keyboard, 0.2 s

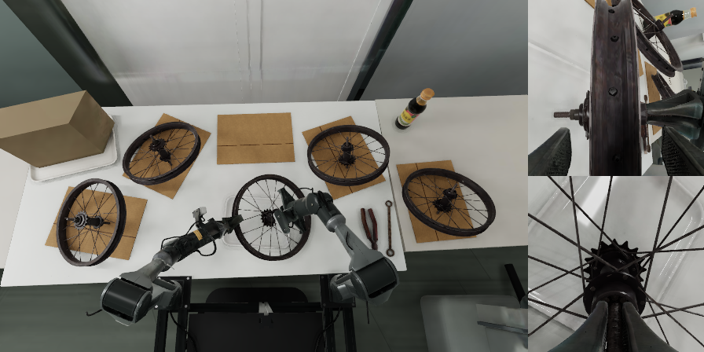R 76 1056 246, -44 90 5, -47 -28 84, 9. L -86 1043 221, 79 35 50, 44 -90 -6, 62. Camera 1193, 1 94 35, 100 -1 0

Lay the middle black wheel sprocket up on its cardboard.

R> x9 L> a20 r13 s5 i1 q2 x2
